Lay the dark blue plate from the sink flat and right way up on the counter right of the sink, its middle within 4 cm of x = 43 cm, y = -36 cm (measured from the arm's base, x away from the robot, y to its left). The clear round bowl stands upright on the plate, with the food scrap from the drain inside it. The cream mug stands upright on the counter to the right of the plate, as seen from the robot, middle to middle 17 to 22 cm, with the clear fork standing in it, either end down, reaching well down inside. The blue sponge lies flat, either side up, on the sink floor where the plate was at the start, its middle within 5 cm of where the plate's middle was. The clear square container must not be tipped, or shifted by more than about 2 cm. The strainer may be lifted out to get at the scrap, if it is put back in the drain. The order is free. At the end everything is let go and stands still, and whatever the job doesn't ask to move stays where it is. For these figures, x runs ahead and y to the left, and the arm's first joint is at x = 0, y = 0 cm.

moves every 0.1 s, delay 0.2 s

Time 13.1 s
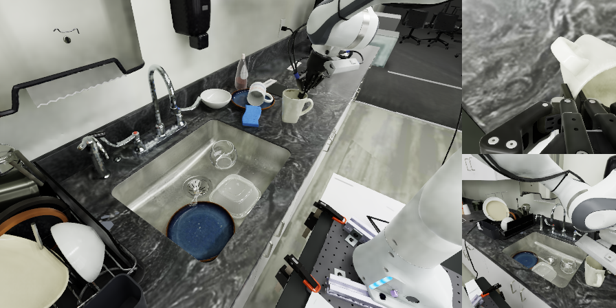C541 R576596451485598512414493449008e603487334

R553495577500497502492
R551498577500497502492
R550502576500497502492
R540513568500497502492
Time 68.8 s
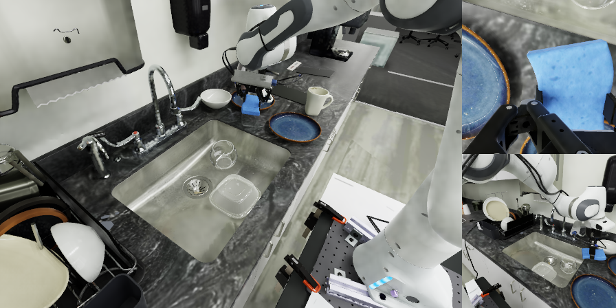C541 R527612453503599512406499533060e578499349

R502498495
R502497496
R502497496
R502497497
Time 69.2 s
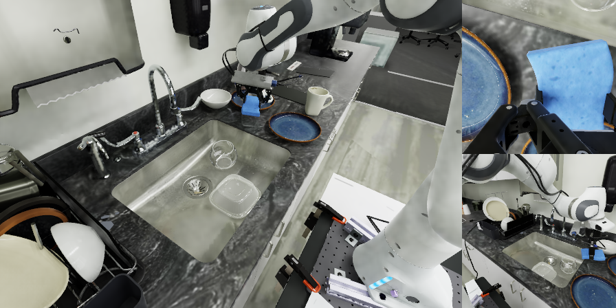C541 R528613452503599511406499533060e578499349

R501496498
R501496498
R501496498
R501496498
R501496498
R500496499
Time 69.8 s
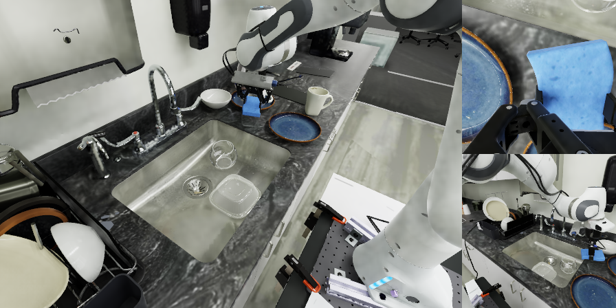C541 R528613451503599510406500534060e579499349

R500497500
hold
hold
hold
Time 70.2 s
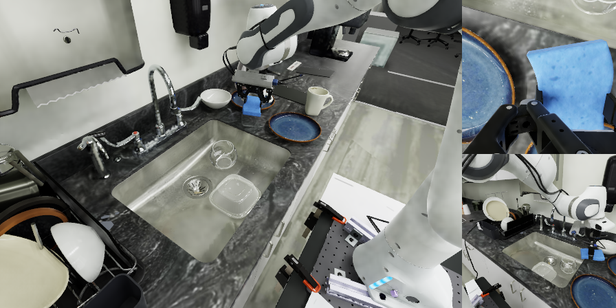C541 R528612451503599510406500534060e579499348

hold
R496501494
R493501487
R487502471
R483503456499501500490
R477504436
R474504424499502500490
